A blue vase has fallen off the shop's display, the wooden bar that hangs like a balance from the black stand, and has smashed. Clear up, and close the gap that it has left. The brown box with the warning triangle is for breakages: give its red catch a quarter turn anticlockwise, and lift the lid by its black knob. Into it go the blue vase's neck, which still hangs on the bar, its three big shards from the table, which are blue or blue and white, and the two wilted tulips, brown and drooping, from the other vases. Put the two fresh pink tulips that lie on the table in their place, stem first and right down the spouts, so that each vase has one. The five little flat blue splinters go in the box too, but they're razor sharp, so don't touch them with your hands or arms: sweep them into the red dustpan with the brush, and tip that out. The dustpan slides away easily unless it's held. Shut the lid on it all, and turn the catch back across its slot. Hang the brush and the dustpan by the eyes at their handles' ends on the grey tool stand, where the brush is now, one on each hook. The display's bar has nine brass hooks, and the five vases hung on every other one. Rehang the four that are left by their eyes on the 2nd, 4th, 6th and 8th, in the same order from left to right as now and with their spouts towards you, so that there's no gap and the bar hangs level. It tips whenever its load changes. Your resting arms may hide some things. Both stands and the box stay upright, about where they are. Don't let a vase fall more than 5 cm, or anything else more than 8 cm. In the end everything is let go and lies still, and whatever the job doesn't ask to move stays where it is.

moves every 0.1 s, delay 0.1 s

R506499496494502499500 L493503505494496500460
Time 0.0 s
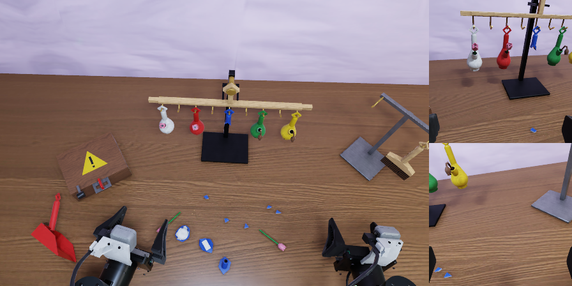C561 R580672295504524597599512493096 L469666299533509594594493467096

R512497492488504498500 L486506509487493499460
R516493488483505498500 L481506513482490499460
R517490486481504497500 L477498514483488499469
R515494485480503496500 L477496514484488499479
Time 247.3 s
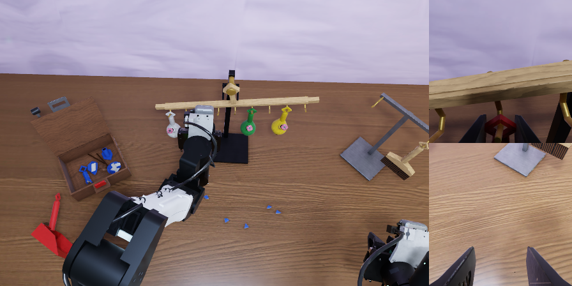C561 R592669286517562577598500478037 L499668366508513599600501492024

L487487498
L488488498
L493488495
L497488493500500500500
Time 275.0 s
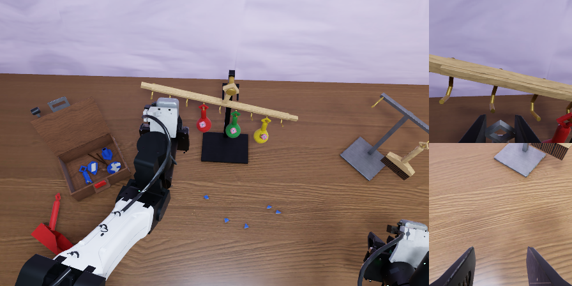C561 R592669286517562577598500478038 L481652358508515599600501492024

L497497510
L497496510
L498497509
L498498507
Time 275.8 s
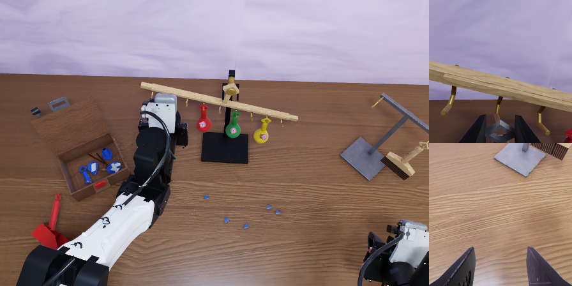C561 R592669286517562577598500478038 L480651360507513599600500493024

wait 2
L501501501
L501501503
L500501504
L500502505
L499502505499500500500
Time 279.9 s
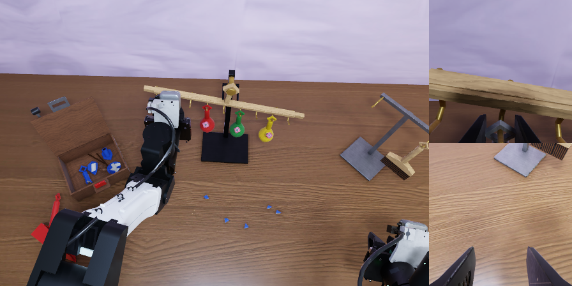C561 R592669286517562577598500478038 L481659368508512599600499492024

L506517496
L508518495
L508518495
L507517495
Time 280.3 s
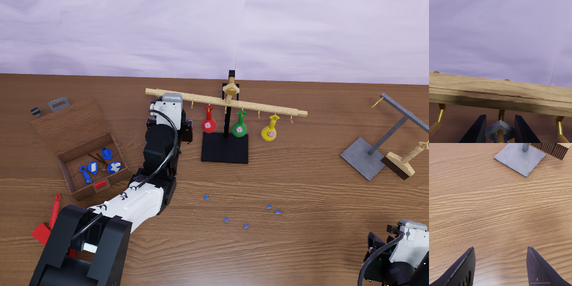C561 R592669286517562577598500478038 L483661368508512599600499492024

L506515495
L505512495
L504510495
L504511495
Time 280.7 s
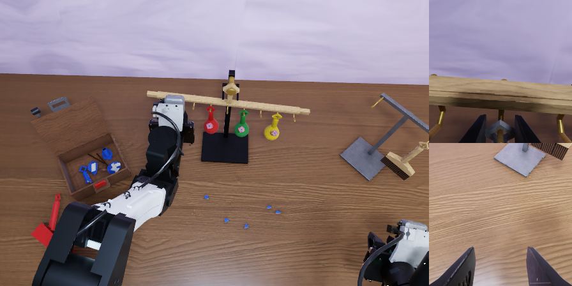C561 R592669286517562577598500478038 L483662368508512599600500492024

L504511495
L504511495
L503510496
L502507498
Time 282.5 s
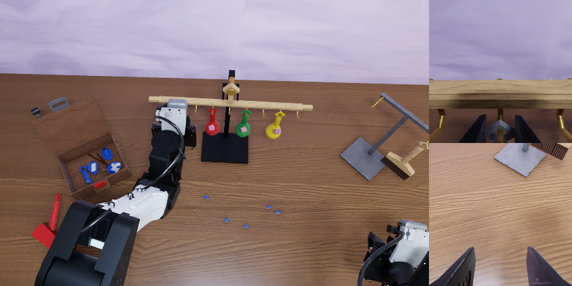C561 R592669286518562577597500478038 L484664367508513599600500492028

R519502535505515497500 L499501500499500500510
R526502540507520497500
R526498533509519497500
R528492535512520496500 L502499500
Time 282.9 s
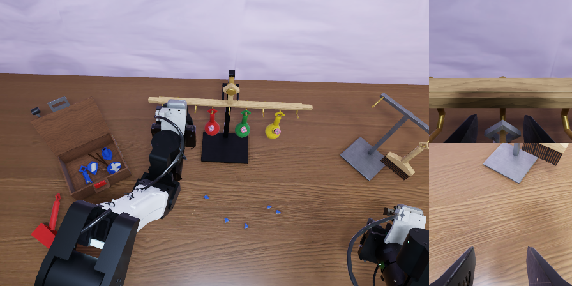C561 R596672297528562573594497467038 L484665367507514599600501493038

R528490537513521495500 L501498500
R524491533512518495500 L501498500
R525492535511519495500 L501498500
R527488536513521495500 L501498500
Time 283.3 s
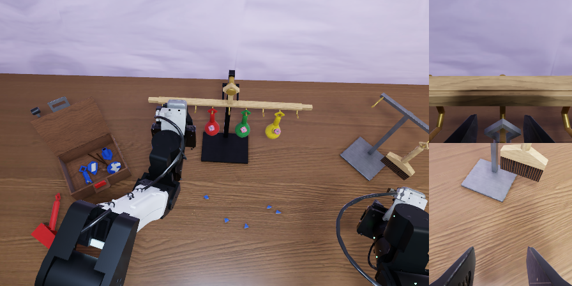C561 R603674306542558570588495452038 L484665367507514599600501493038

R524484533513519495500 L501498500
R524481536515519495500 L501498494
R526479539516520494500 L500497488
R523482534514518495500 L499496487
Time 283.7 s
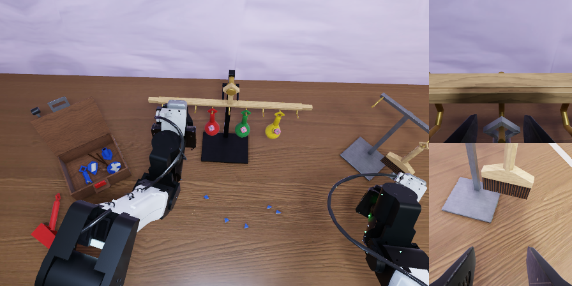C561 R610675316556551565578494438038 L484668365508516598600501492038

R522484533513518495500 L500487482503500499500
R523483531513519495500 L500480478505500498500
R517485524511515496500 L495481468502498499500
R511489513508510497500 L489483463500496501500
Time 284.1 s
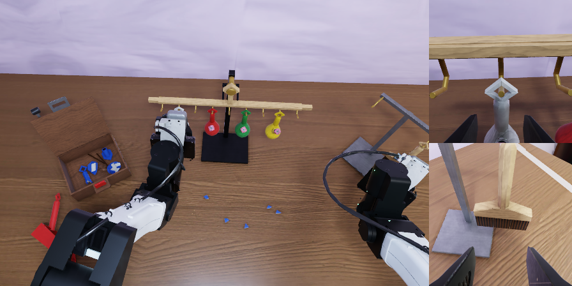C561 R616673327568544559568496426038 L484668358509519598600502490038

R506490502506506498500 L489484473500496501500
R504492501504504499500 L479494479494493503500
R502495501503503499500 L470505482487490506500
R502495501502503499500 L463513478481488509500
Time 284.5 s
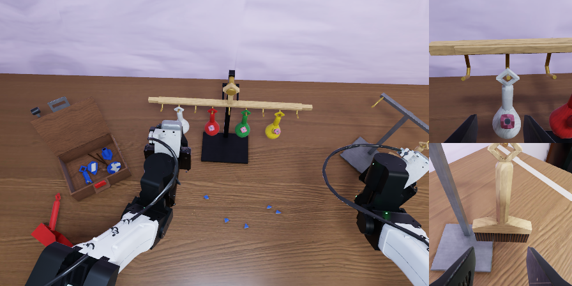C561 R617672327570541559565498424038 L480665350506522597600504493038

R501496501 L458516475479487511500
R501498502 L456520474477487512500
R500500501 L457522474475487512500
L458519474475488512500
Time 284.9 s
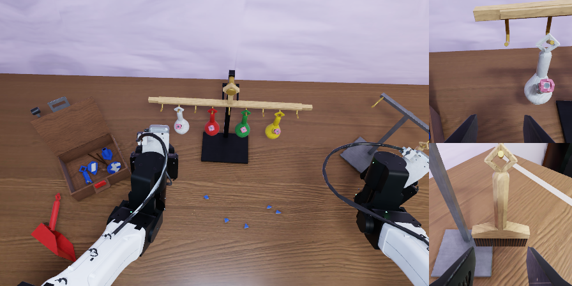C561 R618670327572539558563498423038 L469670343492542590599513502038

L459514475477488512500
L459510475478488513500
L459509474478488513500
L458508473478488513500
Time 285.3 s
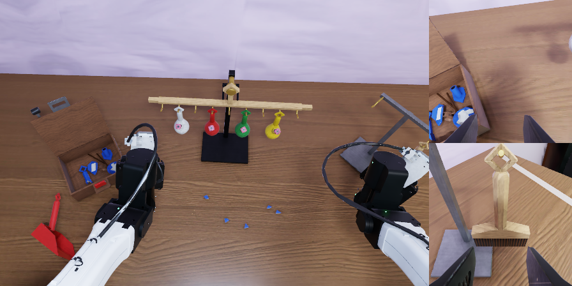C561 R617671327572539558563498422038 L458676336478560577597525508038

L458507472478488513500
L458506472478488513500
L458506472478489514500
L458508472477489514500
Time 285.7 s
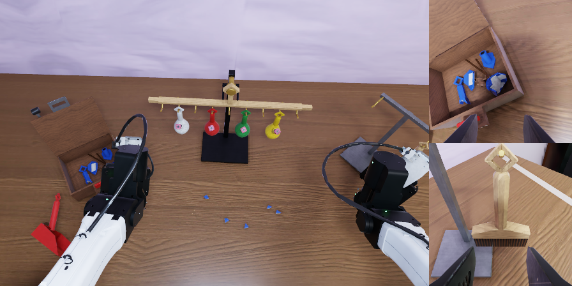C561 R617671327572539558563498422038 L446679329464571560592537512038

L459512471476489514500
L459512470476489514500
L459510470476489514500
L458508470476489514500
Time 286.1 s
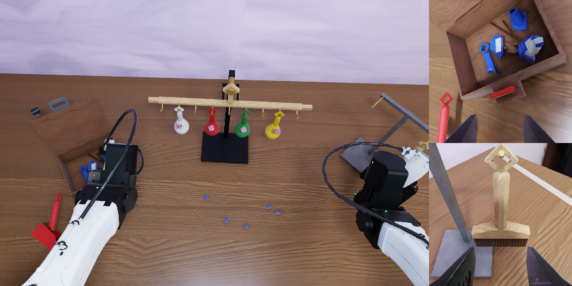C561 R617671327572539558563498422038 L435684322451578539587549511038

L459506471477489514500
L470502478483492512500
L473500480484493511500
L474499482485494510500
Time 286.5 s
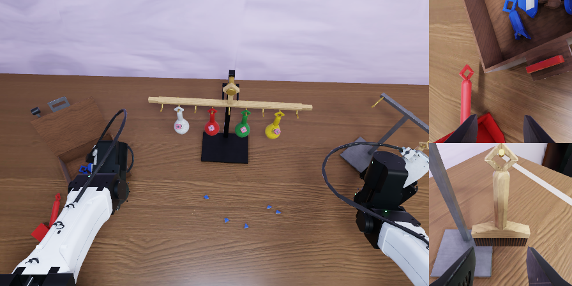C561 R617671327572539558563498423038 L427688315442579520581558507038

L473498484486494510500
L477497486488495509500
L481496487489496509500
L483496489490496508500
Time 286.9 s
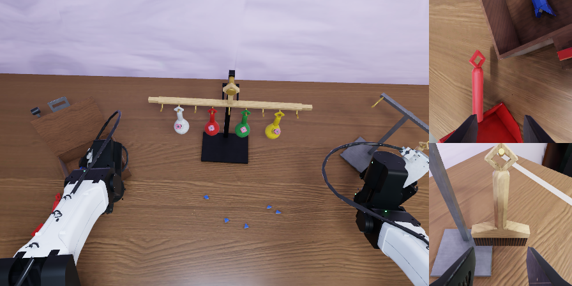C561 R617671327572539558563498423038 L421690312437577509578563505038

L483496490491496508500
L484495490492497507500
L484495491492497507500
L485495491492497507500
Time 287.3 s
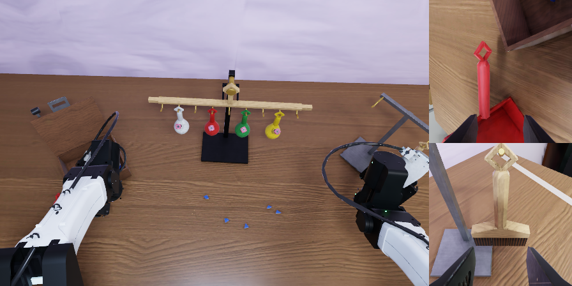C561 R617671327572539558563498423038 L418690310434575503575566503038

L485496491492497507500
L488495492493497506500
L490493494495498505500
L492492496496499505500
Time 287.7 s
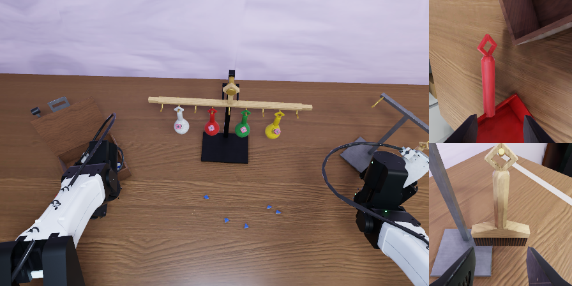C561 R617671327572539558563498423038 L416691309433574499574567502038

L492493496497499505500
L492493496496499505500
L492493496497499504500
L494494497497499503500
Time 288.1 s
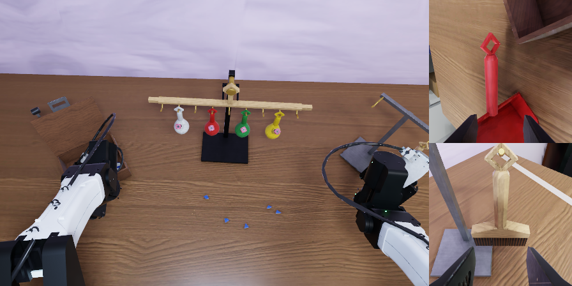C561 R617671327572539558563498423038 L415690309431573498573569502038

L496496498498499502500
L498498499
hold
hold
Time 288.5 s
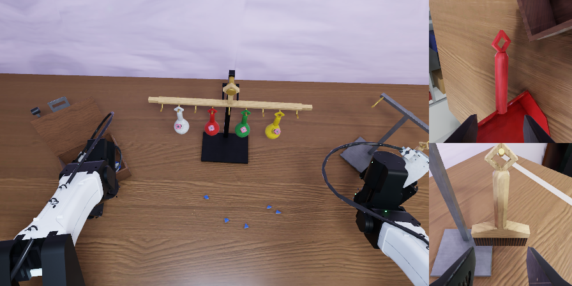C561 R617671327572539558563498423038 L414689308430571496571570501038

hold
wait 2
R509503506 L494508500
R517506511 L487515499
R522507516 L481521498
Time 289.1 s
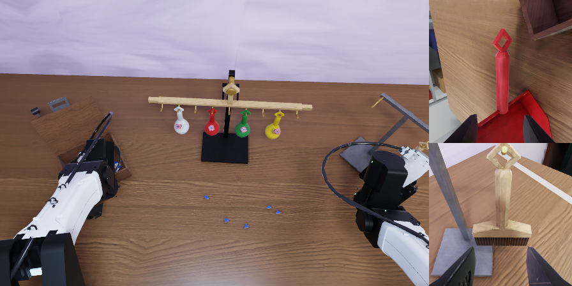C561 R618672329571541558564498423038 L412690308430571496571570502038

R525504518 L481526497
R520498517503500499500 L483525499
R516495515504500499500 L485522502501503500500
R514494512504500499500 L488519504502503499500
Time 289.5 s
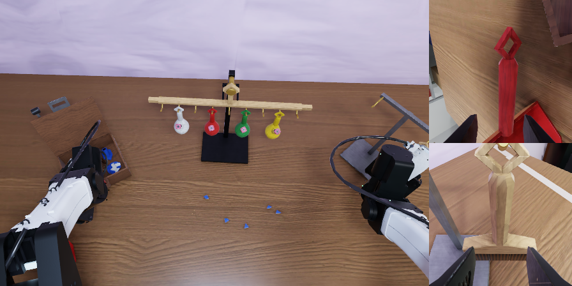C561 R624675333571542557563497422038 L405697306430571494571571502038

R515495511503500499500 L491516504502503499500
R515496510 L496512503502503499500
R515497510 L500509502502502499500
R511497507 L503508501
